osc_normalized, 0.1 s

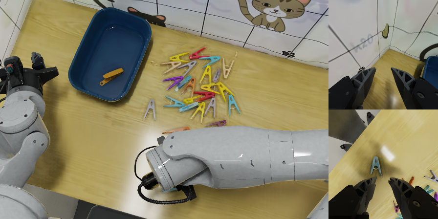R 200 -25 63, 1 0 -100, 72 69 1, 34. L 347 397 119, 69 46 -56, 55 -83 0, 37. Camera 103 -20 1035, 23 7 -97, 28 -96 0

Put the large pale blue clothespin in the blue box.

[-0.063, 0.007, -0.054, 0.001, 0.007, -0.008, 0.09, 0.000, 0.000, 0.000, 0.000, 0.000, 0.000, 0.04]
